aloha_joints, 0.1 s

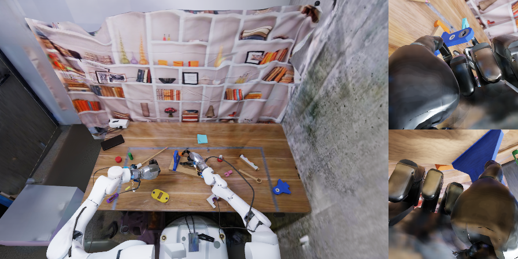R joints -31 -24 -48 -85 -13 -15 -4, 624 81 88, 19 91 -37, -98 19 -4, 61, tips 38 -131 242, 39 -205 241, 36 -146 143, 59 -145 137, 72 -151 119. L joints 58 73 2 -115 117 -31 40, 520 256 188, 84 4 -55, 5 -100 0, 0, tips -34 172 214, -38 179 217, -21 159 126, 2 160 127, 18 171 111. Camera -65 37 1289, 62 -3 -78, -2 -100 2
[1.013, 1.279, 0.042, -2.007, 2.050, -0.539, 0.698, 0.00, -0.034, 0.172, 0.214, -0.038, 0.179, 0.217, -0.021, 0.159, 0.126, 0.002, 0.160, 0.127, 0.018, 0.171, 0.111, -0.539, -0.426, -0.830, -1.492, -0.219, -0.256, -0.075, 0.65, 0.038, -0.131, 0.242, 0.039, -0.205, 0.241, 0.036, -0.146, 0.143, 0.059, -0.145, 0.137, 0.072, -0.151, 0.119]

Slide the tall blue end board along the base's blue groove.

[1.015, 1.227, 0.014, -2.010, 2.093, -0.585, 0.721, 0.00, -0.034, 0.172, 0.214, -0.038, 0.179, 0.216, -0.021, 0.159, 0.126, 0.002, 0.160, 0.127, 0.018, 0.171, 0.111, -0.616, -0.377, -0.789, -1.488, -0.174, -0.236, -0.182, 0.68, 0.038, -0.132, 0.242, 0.039, -0.205, 0.241, 0.036, -0.146, 0.143, 0.059, -0.145, 0.137, 0.072, -0.151, 0.119]
